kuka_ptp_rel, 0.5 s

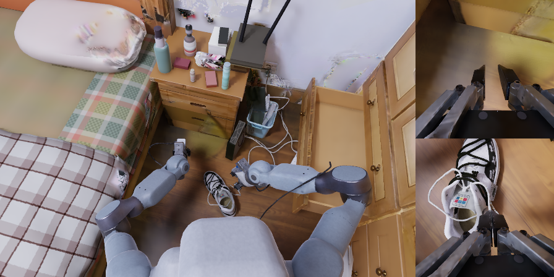R joints 9 48 -86 90 98 -35 11, 420 -134 147, 8 25 -97, 60 -78 -15, 3. L joints 23 -65 37 -65 -76 19 -36, 659 133 150, 67 -3 -74, -4 -100 0, 19. Camera 27 38 1448, 47 -3 -88, -5 -100 1

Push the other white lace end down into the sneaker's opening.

R: PTP_REL {A1 4.02, A2 1.33, A3 -5.50, A4 1.23, A5 4.99, A6 2.19, A7 1.69}
R: GRIP(0.0)
L: GRIP(19.8)
